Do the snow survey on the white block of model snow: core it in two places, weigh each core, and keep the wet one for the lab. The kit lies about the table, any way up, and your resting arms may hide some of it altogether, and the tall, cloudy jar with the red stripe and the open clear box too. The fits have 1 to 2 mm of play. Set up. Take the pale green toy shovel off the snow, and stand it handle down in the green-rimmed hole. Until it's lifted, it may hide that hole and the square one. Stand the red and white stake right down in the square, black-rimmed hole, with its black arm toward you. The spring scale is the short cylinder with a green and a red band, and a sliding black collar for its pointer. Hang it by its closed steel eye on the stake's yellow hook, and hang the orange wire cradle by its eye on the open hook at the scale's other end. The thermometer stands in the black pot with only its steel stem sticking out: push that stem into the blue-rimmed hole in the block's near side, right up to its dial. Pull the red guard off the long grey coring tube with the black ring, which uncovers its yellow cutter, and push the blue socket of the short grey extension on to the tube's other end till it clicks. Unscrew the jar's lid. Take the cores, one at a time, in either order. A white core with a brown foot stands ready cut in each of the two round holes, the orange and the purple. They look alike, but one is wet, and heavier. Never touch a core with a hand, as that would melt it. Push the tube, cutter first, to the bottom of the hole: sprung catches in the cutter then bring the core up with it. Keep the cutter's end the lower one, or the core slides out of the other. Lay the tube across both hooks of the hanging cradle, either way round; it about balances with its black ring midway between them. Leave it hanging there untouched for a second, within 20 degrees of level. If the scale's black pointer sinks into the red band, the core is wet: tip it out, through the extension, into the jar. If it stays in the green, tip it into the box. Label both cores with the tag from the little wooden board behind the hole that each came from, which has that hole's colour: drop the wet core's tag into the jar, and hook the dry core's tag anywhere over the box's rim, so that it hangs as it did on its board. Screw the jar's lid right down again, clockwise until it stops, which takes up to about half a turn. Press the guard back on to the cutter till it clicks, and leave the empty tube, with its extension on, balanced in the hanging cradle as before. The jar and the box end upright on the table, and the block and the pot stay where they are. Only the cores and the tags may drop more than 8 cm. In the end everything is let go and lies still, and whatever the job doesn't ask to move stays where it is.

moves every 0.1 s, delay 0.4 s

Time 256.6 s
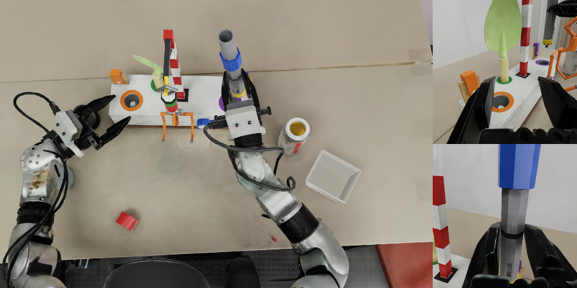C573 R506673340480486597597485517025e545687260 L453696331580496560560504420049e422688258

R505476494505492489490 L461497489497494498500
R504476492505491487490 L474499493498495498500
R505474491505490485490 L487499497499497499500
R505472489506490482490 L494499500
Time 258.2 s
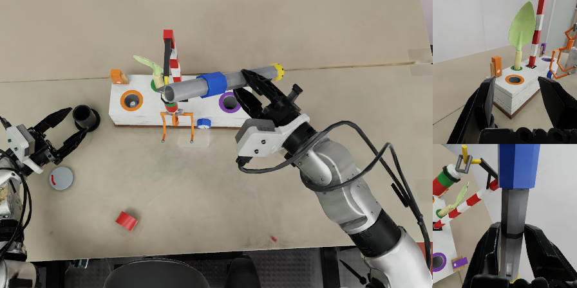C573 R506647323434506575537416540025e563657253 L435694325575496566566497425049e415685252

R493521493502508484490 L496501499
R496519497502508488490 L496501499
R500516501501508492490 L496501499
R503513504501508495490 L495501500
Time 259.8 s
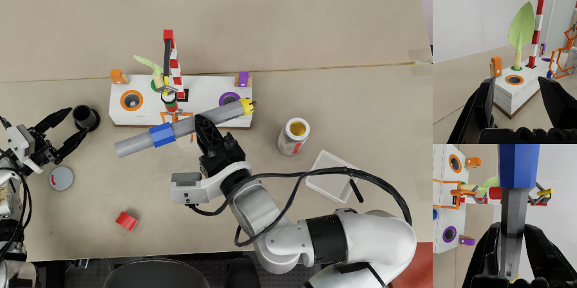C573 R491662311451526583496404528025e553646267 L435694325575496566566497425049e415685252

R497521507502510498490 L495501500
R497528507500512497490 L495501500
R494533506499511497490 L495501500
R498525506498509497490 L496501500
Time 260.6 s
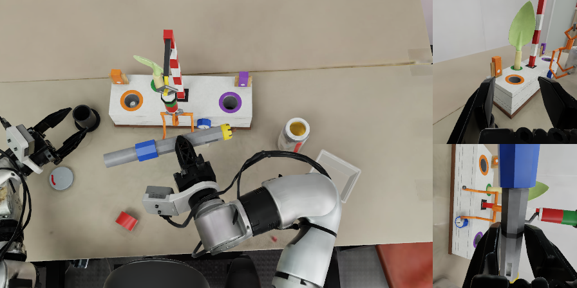C573 R483682310464532587493406532024e532655281 L435694325575496566566497425049e415685252

R500511506500505499490 L496500500
R501508507500504499490e493493501 L497500500
R499506508501503500490e492490501 L497500500
R498507508502503500490 L497500499
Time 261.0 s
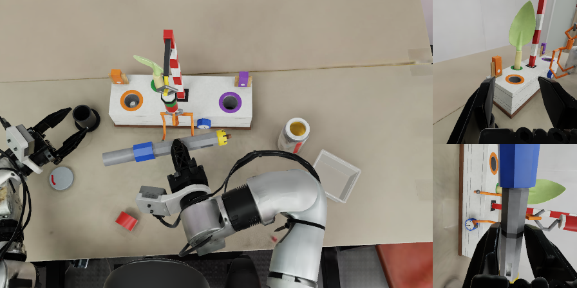C573 R480688310469534589493406533024e527655282 L435694325575496566566497425049e415685252

R498509507 L497500499
R498506508 L497500499
R498506508 L496500500
R499504508502502500490 L496501500
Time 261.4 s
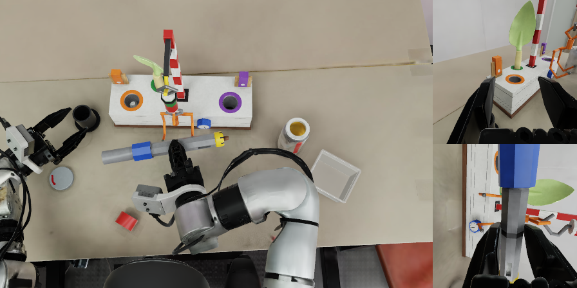C573 R479691311471535589494406534024e523655282 L435694325575496566566497425049e415685252

R500502507e495497500 L496501500
R501500506e497496500 L497500500
R501499505 L497500500
R502500504 L497500500
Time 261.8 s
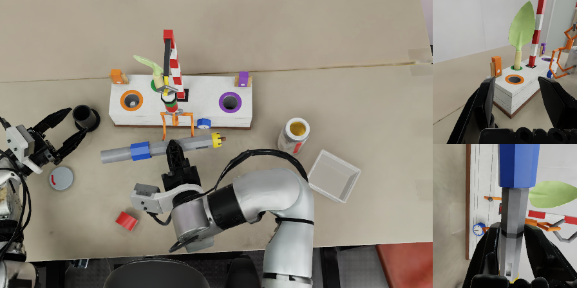C573 R478694312472535589494406535024e522656282 L435694325575496566566497425049e415685251

R502500504 L497500500
R502499504 L497500500
R502499504 L498500500
R502499504 L498500500
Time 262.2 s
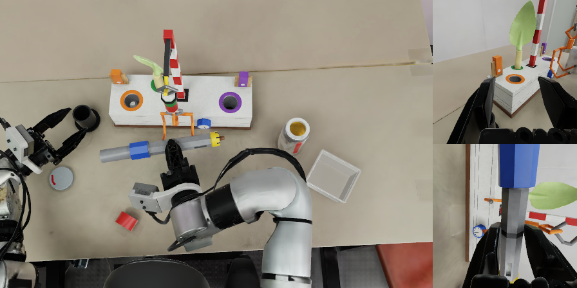C573 R478695312472534590494406534024e521655282 L434694325574496567567497425049e415685251

R502499504 L497500500
R502499504 L498500499
R502499504 L498500499
R502500503 L497500500
R502500503 L497501500
R502499503 L496501500
R502499503 L497501500
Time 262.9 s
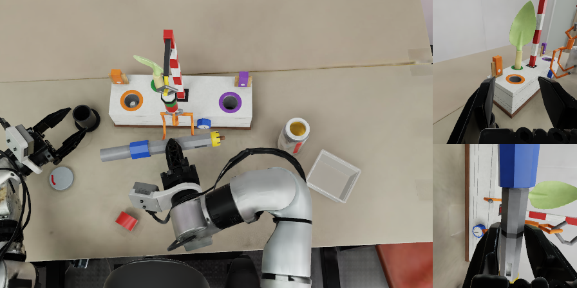C573 R478695313472534590494406534024e521655282 L435694325575496566566497425049e415685252

R501499503 L497501500
R504504506502501501490 L497501500
R505509509503500503490 L497501500
R505509513503499503490 L497501500
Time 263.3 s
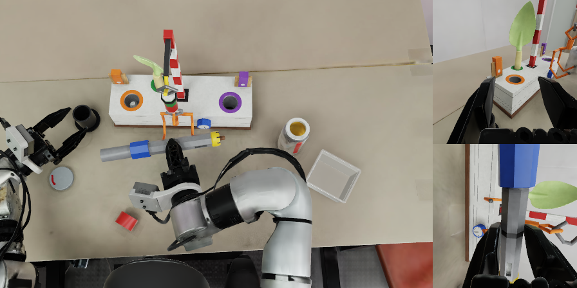C573 R478695313472534590494406534024e521655282 L435694325575496567567497425049e415685252

R503505515503499502490 L498500499
R501503516 L498500499
R501502516 L498500499
R501502516 L497500500
R501501515 L497500500
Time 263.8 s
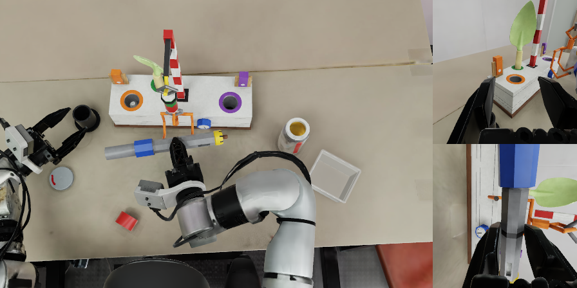C573 R479698315471533590496406533024e523657282 L434694325574496567567497426049e415685252

R501501515 L497500500
R501501514 L497500500
R501502514 L497500500
R500503513 L497500500
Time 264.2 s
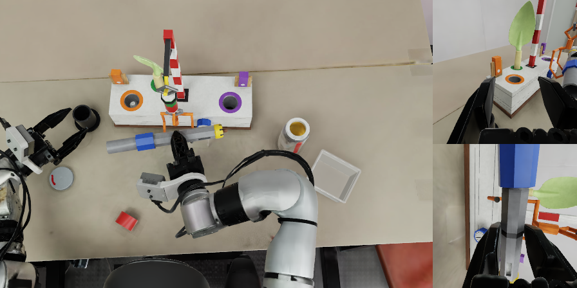C573 R479700319471533590497406534024e524657282 L435694325575496566566497425049e415685251

R500501510 L497500500
R500499507 L498501500
R501503505
R501508504 L499501500
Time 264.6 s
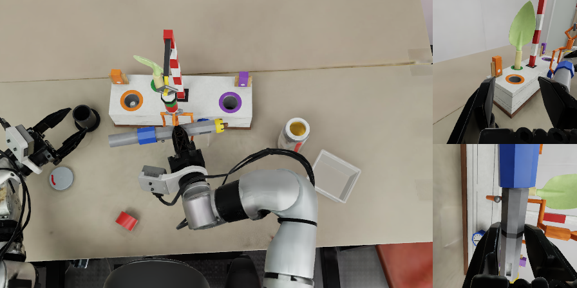C573 R479702322471533590497406533024e524657282 L434694325575496567567497425049e415685251

R500510504
R501509504
R501507504
R501507503
